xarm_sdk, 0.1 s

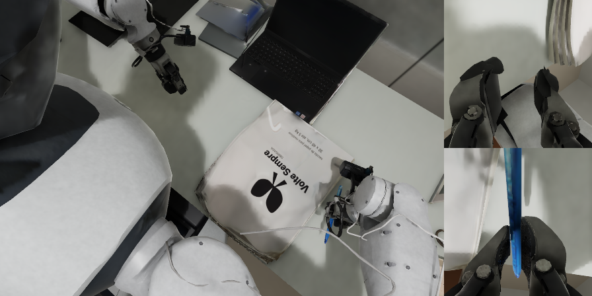R 307 -442 106, -1 0 -100, 26 -97 0, 9. L 320 122 164, -5 -59 -81, -7 -80 59, 25. Camera 78 -225 843, 25 19 -95, 62 -79 0
right.set_servo_cartesian([307.4, -442.2, 105.5, -179.9, 0.4, 15.1])
right.set_gripper_position(61)
left.set_servo_cartesian([320.0, 122.2, 163.7, 143.8, 0.1, -4.7])
left.set_gripper_position(178)

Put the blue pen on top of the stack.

right.set_servo_cartesian([307.8, -393.6, 105.9, -179.8, 0.0, 15.6])
right.set_gripper_position(0)
left.set_servo_cartesian([319.7, 122.1, 163.8, 143.8, 0.1, -4.7])
left.set_gripper_position(186)
